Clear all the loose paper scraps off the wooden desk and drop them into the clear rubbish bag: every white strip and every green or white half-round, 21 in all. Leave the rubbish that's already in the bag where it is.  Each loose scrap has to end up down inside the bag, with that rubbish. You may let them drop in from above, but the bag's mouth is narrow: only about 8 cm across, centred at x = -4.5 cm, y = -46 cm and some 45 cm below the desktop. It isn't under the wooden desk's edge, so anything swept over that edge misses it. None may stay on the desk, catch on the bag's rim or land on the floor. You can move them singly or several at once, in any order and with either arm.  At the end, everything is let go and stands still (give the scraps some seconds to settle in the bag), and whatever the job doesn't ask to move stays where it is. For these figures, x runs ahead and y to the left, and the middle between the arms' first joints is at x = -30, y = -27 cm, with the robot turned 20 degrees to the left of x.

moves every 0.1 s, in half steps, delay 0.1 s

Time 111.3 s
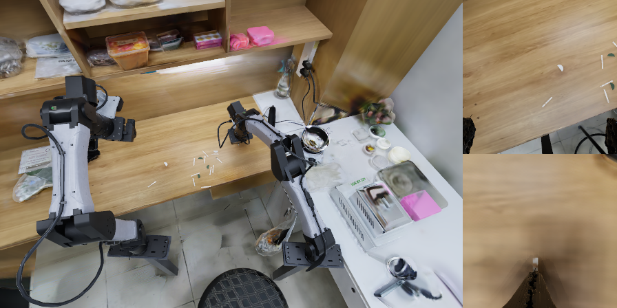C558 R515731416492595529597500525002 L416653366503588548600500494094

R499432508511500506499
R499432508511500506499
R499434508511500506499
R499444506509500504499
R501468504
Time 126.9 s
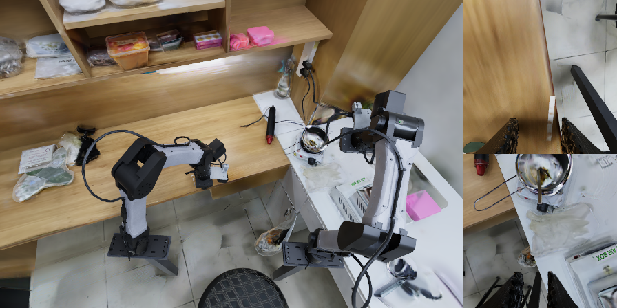C558 R593654356501589546600503492020 L478731358499600500511500401033

L493526493495500505500
L492530491495500505500
L490532492495500505492
L490532490493500505492
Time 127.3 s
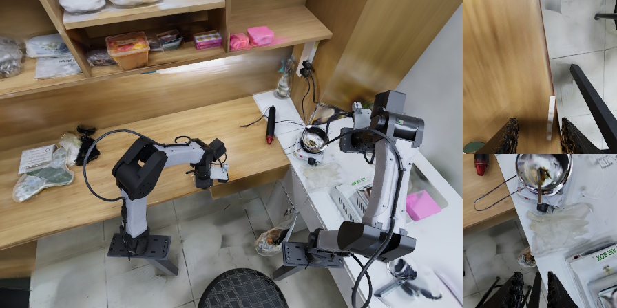C558 R593654356501589546600503492020 L478731358498600500511500401030

L490532488493500505488
L489532486491500504492
L489534484491500504488
L489534484491500504492
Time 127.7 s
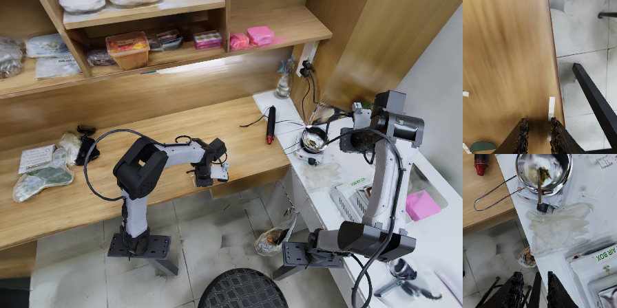C558 R593654356501589546600503492020 L478731359498600500511501401015

L489534482491500504492
L489534482491500504500
L489534482491500504493
L488534480491500504500
